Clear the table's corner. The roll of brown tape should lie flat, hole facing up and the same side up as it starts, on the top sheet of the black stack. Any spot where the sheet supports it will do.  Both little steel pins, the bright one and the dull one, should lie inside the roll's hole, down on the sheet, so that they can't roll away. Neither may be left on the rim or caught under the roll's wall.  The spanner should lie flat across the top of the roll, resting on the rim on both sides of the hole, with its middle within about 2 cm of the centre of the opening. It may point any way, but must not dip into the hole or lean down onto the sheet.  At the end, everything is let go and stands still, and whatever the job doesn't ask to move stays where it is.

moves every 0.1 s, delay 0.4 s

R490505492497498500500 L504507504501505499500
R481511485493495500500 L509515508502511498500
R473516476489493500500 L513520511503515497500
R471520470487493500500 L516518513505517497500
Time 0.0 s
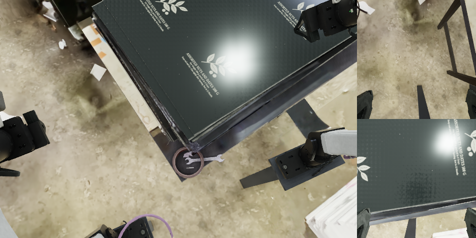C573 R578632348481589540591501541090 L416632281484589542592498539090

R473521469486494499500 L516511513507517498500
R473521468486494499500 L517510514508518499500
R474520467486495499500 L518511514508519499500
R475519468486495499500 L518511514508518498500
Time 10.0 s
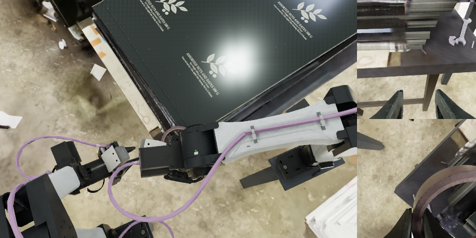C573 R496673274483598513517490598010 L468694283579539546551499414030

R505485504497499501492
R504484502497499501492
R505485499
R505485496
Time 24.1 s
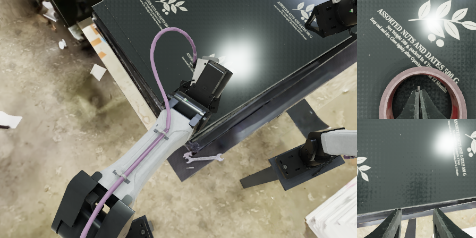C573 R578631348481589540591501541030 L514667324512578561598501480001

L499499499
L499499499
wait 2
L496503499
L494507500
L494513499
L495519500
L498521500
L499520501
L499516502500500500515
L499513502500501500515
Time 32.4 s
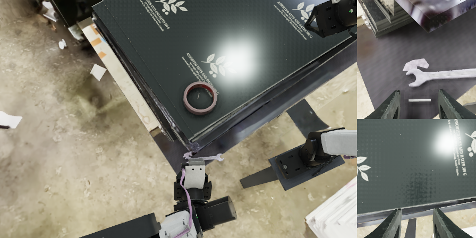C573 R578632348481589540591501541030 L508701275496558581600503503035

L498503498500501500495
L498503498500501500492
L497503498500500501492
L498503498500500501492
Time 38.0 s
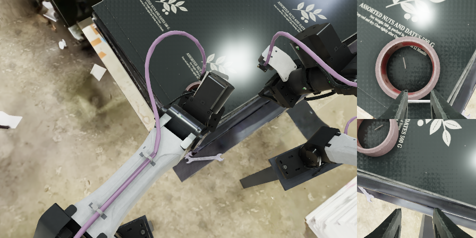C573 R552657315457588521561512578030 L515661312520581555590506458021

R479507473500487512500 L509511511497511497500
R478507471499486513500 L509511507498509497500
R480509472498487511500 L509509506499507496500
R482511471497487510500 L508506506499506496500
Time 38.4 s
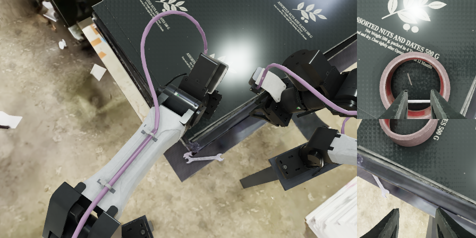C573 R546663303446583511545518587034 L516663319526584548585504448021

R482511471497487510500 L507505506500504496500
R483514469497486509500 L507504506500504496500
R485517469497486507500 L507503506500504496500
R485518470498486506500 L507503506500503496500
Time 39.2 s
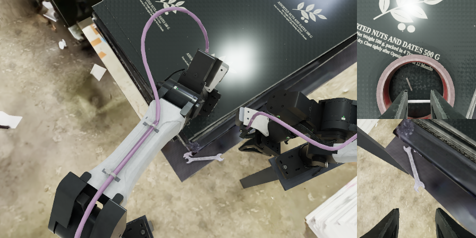C573 R540678283439578487515527595034 L516666319528585544582503443021

R483524497512494506500 L503497502
R482510504511498508500 L502498501
R479505509514500511500
R479503512515500511500
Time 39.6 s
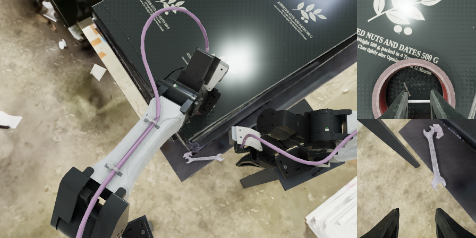C573 R539686276443579479504528596034 L517667321531585543581500441021

R482504511514500510500
R482502512513501509500
R483501511512501508500
R483500510511501508500
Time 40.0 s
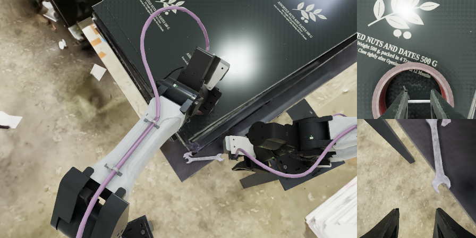C573 R538694275444581484500520598034 L518666321532584544581500441021

R484499510510501508500
R486497508508501507500
R486496506507501507500
R486497505506500506500
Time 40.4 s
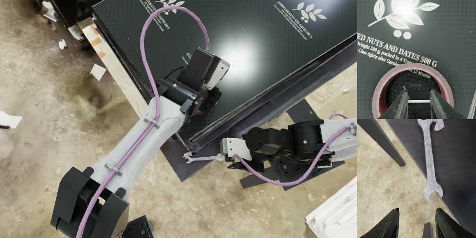C573 R535698277443581491499510599034 L518666321532584544581500441021

R486499505505500506500
R489498504504500505500
R490496504504500505500
R492493504503501505500
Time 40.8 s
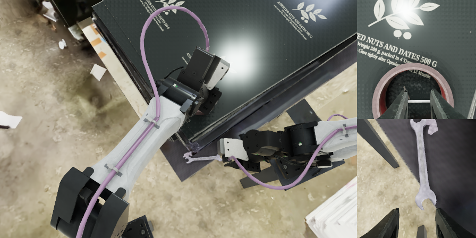C573 R533700279441581496499504600034 L518666321532584544581500441021

R493494504503501505500
R494495504503501504500
R494495503503501504500
R495495503503500503500
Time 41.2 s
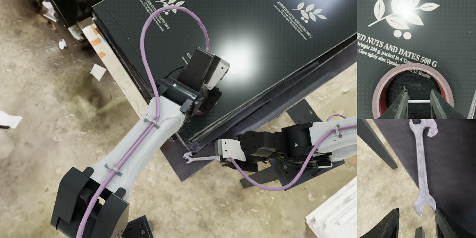C573 R532701279440580497499503600034 L518666321532584544581500441021

R496496501
R498498500
R498498500
R499498500
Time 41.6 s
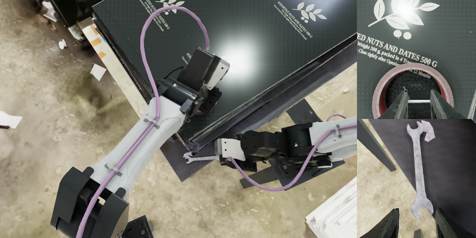C573 R531700280438579499500501600034 L518666321532584544581500441021

hold
hold
hold
hold
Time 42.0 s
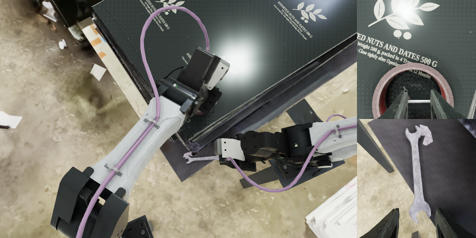C573 R531700280438578500499500600034 L518666321532584544581500441021

hold
R500504501
R499507503
R499509502 L499505500
R500510501 L498511501
R500510500 L499516501
R500510499 L499521500
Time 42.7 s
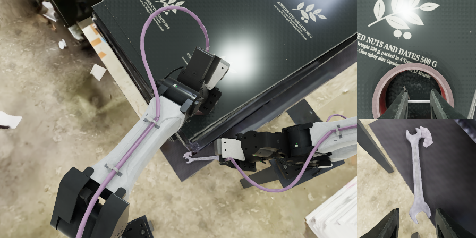C573 R530699280437578500499499600034 L518666321532584544581500441021

R500507499 L499524500
R500504499 L499523500
R500502499499500501495 L500515502501500499514
R501502499499500501495 L500509502501500499508
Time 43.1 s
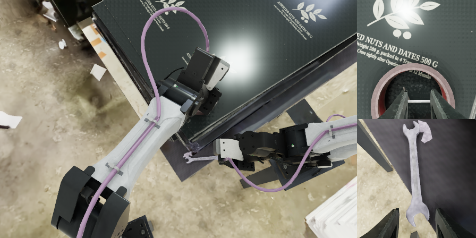C573 R530703281438579500499499600034 L518669321532584544581500441021

R502503499499500500492 L500504502
R503504499499500499492 L499504501
R502503499499500499492 L499505500
R501502499499500499492 L499505500
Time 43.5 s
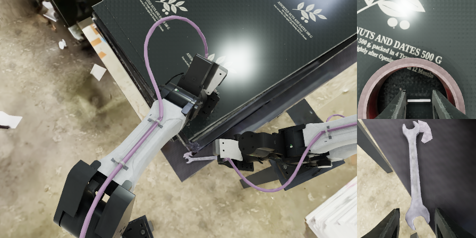C573 R530702281437578500499499600030 L518673321531585543581500441032

R502502499499500499495 L498504500
R502502499499500499495 L499503500
R502498499499500499506 L499493500
R502493499 L499484500
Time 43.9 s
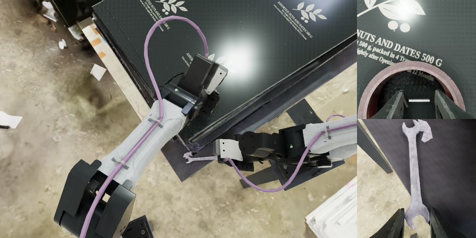C573 R530703281437578500499499600024 L518674321532584544581500441029

R502489499 L499475500
R500484500 L500467500
R495478496502496502500 L488463496499498498500
R492473492504492503500 L475463490496497498500
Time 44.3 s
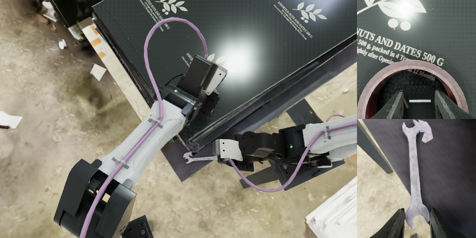C573 R530703281437578500499499600024 L518674321532584544581500441029

R492477492504492503500 L475470488496497498500
R493479491504490503500 L471470485496496496500
R494480490505489503500 L470472482495495494500
R493476488505488504500 L463475478494494493500
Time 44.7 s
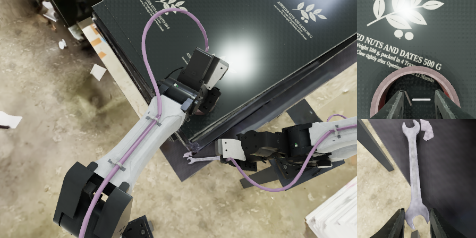C573 R531700280438578499498499600024 L517669322531584543582499442029

R491477490504490505500 L470482480494495495500
R490473492503491506500 L472486477493495495500
R491470494502490507500 L472486476493495495500
R490464493501489508500 L466485473492493494500
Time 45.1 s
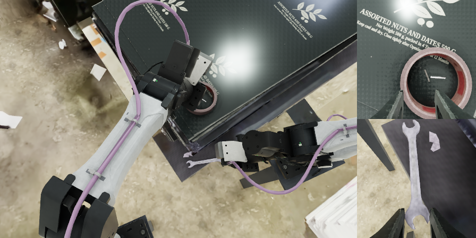C573 R531696278437578497489496599024 L506663321531585542585495448029

R490468495501491507500 L472484477494494495500
R490468502500495506500 L473483477495494495500
R492468509499498506500 L473484475494493495500
R491463514499500507500 L466484472493491495500
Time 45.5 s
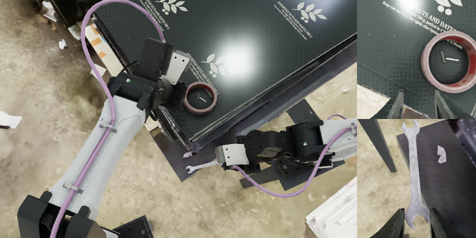C573 R529689276434575491479493598024 L493659318531586540589488457029

R491467509499499507500 L473485476495493496500
R492470511501500505500 L475485475496493496500
R493473516503502503500 L474486473496493496500
R492471523504504503500 L468484471495490496500
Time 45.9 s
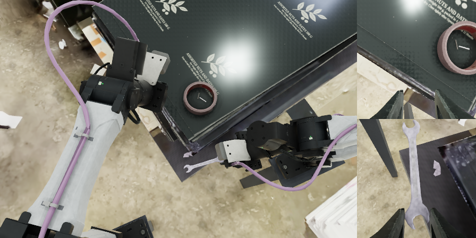C573 R527683279431572490479493598024 L482655315530587540593484466029

R492473518504503504500 L475486475496492497500
R493476517503504503500 L477486474497493498500
R494479518503505501500 L476486472498493498500
R494477523503508501500 L469484470498490498500
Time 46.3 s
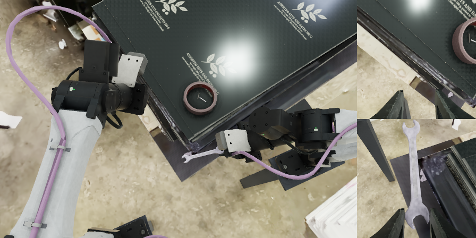C573 R526677284430571494483492598024 L471652311527587541595481477029

R493478519503506502500 L476486474498493499500
R495480519501507501500 L479486474498493500500
R495481520500509500500 L478487473498493501500
R495479523499511500500 L470483470499490502500
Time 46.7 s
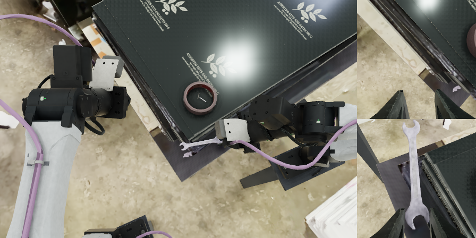C573 R525673290429571499489490599024 L460649306523587543597480489029

R495480517499509502500 L476483475499492502500
R496481518499510501500 L477483474499493504500
R497483519498511500500 L475482475499492505500
R496481523497513500500 L467479472499489506500
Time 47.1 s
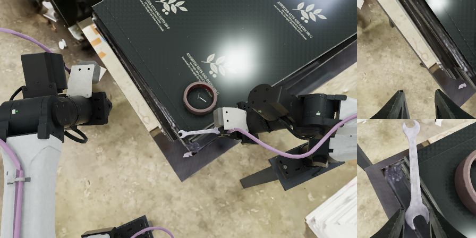C573 R524670295431572504496491600024 L450646301518588544598480500029

R496482519498510501500 L476480477500492505500
R497483520498511500500 L477480477500492506500
R498484522498512499500 L475481475499491506500
R498484523498512499500 L473481475499490506500
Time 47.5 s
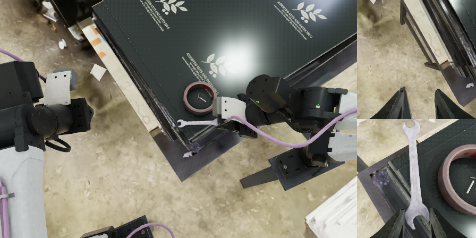C573 R524668300432573508506494600024 L440643296510589544598483511029

R499485524499512499500 L473480474499490507500
R500487522499512499500 L478482476499492506500
R500488520499511498500 L481483477499493506500
R499490517499509499500 L484484479499494505500
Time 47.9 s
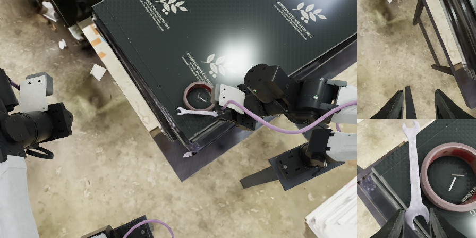C573 R524666306435575512516498599024 L430640291501589545597488523029

R499490515500508500500 L489485481499495505500
R499492513501507500500 L492486483500496504500
R499491511501506501500 L495487485500497503500
R498490511502505501500 L497487487500498503500
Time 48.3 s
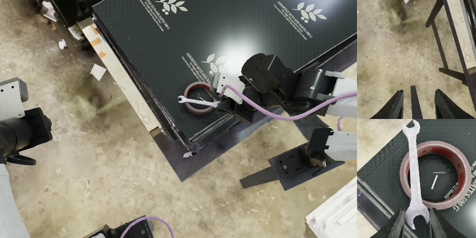C573 R524665310439577515524500597024 L423637287493590544595492531029

R498490510502504502500 L498487488500499503500
R497491509502503502500 L498488488500499503500
R497491508502503502500 L497488488500498503500
R497492507502503502500 L498489488500498503500
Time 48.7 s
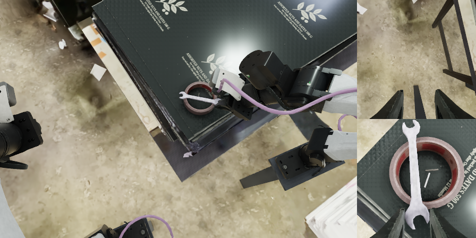C573 R525667313441579517529502596024 L419636285489590543593494536029

R496491506503502502500 L500488490
R496490506503502502500 L502489492
R496490506503502502500 L504489492
R496490506503502503500 L504490493
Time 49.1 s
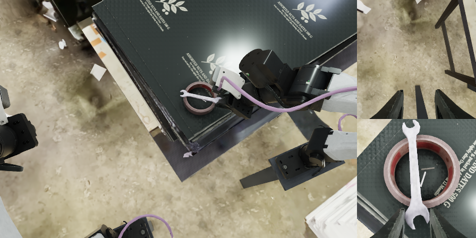C573 R525667314442580517531502595024 L416635283487590542592496538029

R496489506503502503500 L504491493
R496490505503501503500 L504491493
R496490504502501503500 L504491494
R497492503 L503494495
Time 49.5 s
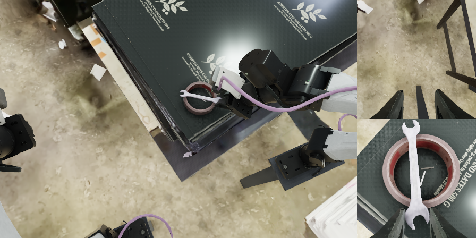C573 R525668314442580517531502595024 L416635283485590542592497539029

R498494502 L502498497
R499497501
R500498500
L499501501
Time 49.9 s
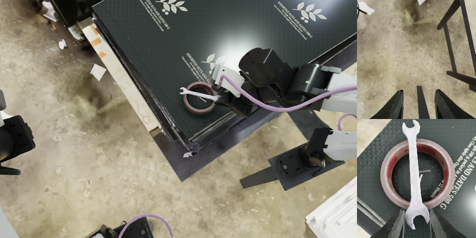C573 R524666315441579520532500595024 L416632281484589543592498539029

hold
L499501501
hold
hold
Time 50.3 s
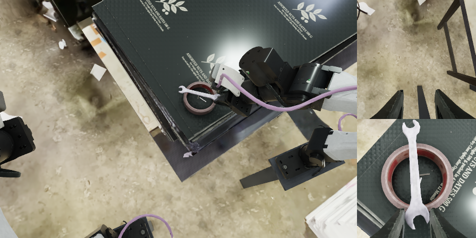C573 R524665315441578520532500595024 L417632281484589542592498539029

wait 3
R501505501
R502509502
R502512501
R502515499
R503517497
R502516498
R502514498
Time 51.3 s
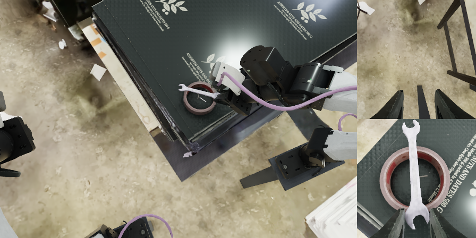C573 R524665316440577521534500594024 L417632281484589542592498539029

R502512498
R502510497499499498516
R502510497499499498516
R503511496499499497511
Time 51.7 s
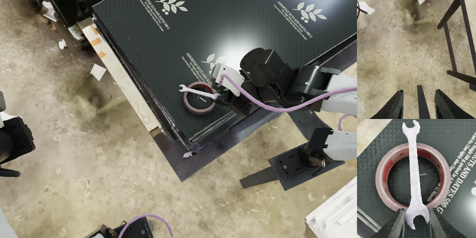C573 R524667316440577521534500594024 L417632281484589542592498539029

R504512496498498496500
R504512496498499496500
R503509497499499497500
R503499497
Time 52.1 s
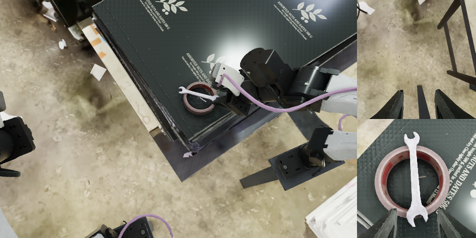C573 R524667317439576522534500594039 L417632281484589542592498539029

R502488498
R508477496
R512466494
R520460491500499501500
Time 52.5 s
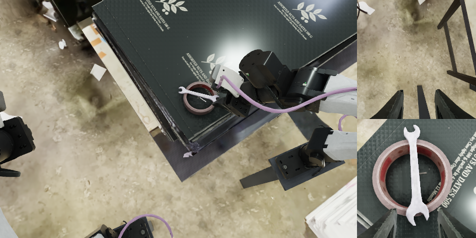C573 R525669316440577521534500594039 L417632281484589542592498539029

R527460488
R530467486
R531472484498499497500
R528478485498499497500
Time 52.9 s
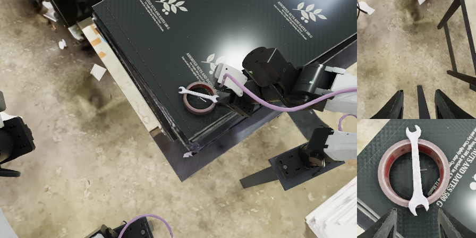C573 R527662315440577521533500594039 L417632281484589542592498539029

R525481486498499498500
R520485489
R515488491
R509490493
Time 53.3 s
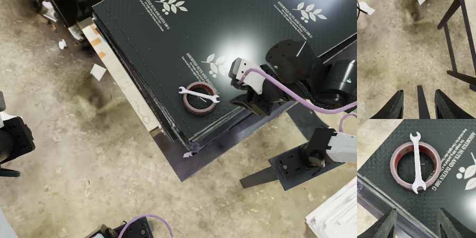C573 R534653312440577522533499594039 L417632281484589542592498539029

R505492495
R503492497
R501491497
R501490498
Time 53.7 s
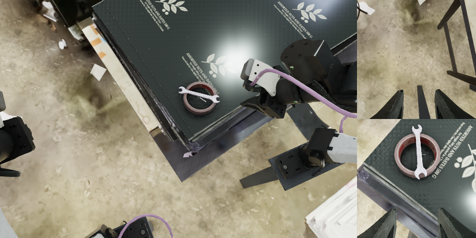C573 R539650309441578521534500594039 L417632281484589542592498539029

R500490498
R500491498
R500495499
hold
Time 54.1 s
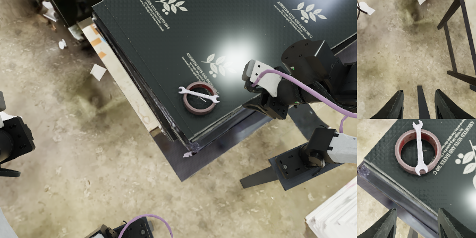C573 R540651309442579520533500594039 L417632281484589542592498539029

hold
hold
hold
hold
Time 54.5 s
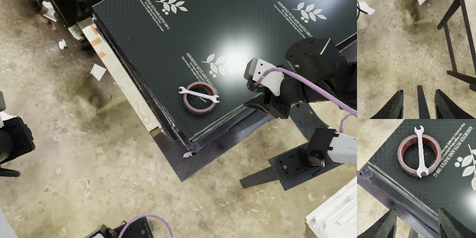C573 R540648308441578520533500595039 L417632281484589542592498539029

hold
hold
hold
hold
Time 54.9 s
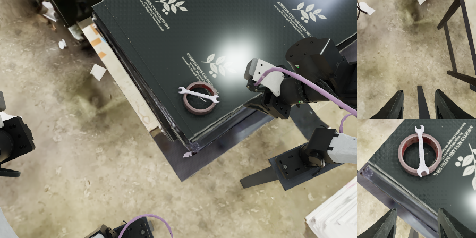C573 R540648308441578520533501595039 L417632281484589542592498539029

hold
hold
hold
hold
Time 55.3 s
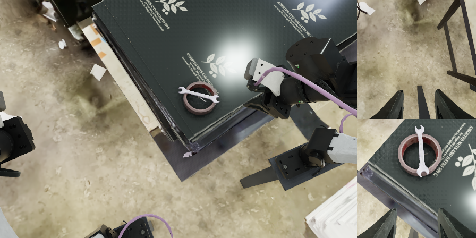C573 R540648308441578520533501595039 L417632281484589542592498539029

done
